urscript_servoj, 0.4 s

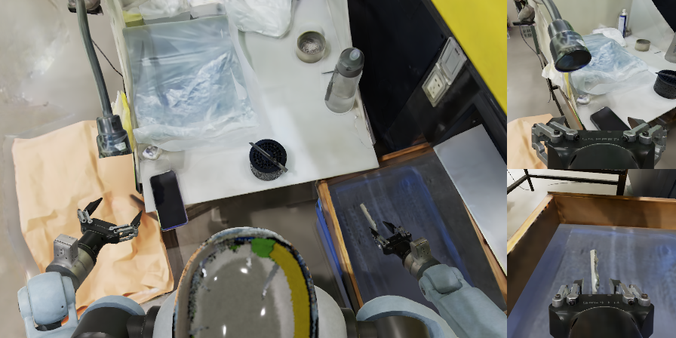R joints -89 32 9 87 42 6 -7, 317 -372 -128, 64 30 -70, 42 -91 0, 44. L joints 108 -78 -72 -136 -15 33 42, 303 319 164, 78 -24 -57, -29 -96 -1, 104. Camera 19 -11 1215, 34 1 -94, 1 -100 -1
servoj([-1.5504, 0.5530, 0.1608, 1.5135, 0.7277, 0.1130, -0.1219]) # right
rq_move(147) # right
servoj([1.8780, -1.3667, -1.2517, -2.3786, -0.2638, 0.5832, 0.7324]) # left
rq_move(0) # left

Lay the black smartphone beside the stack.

servoj([-1.5869, 0.5202, 0.1813, 1.5524, 0.7522, 0.1114, -0.1067]) # right
rq_move(142) # right
servoj([1.8771, -1.3315, -1.2219, -2.3973, -0.2502, 0.6556, 0.6987]) # left
